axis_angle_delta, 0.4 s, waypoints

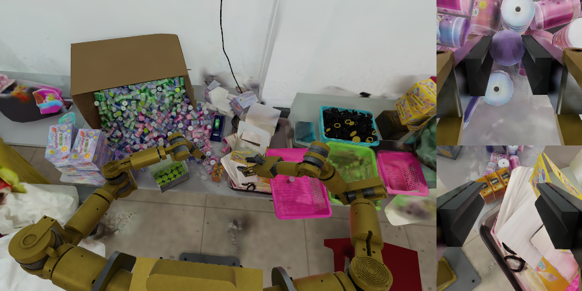R 469 -128 255, 38 48 -79, 79 -62 1, 46. L 597 81 46, 28 -24 -93, -64 -77 0, 25. Camera -6 -38 1243, 49 3 -87, 9 -100 2

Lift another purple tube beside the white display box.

right position: 3.9 9.1 -5.0; rotation: 0.40 -0.60 -0.69 7.0; gripper: 4.8
left position: 1.1 3.2 7.8; rotation: 0.19 -0.07 0.98 12.9; gripper: 0.0
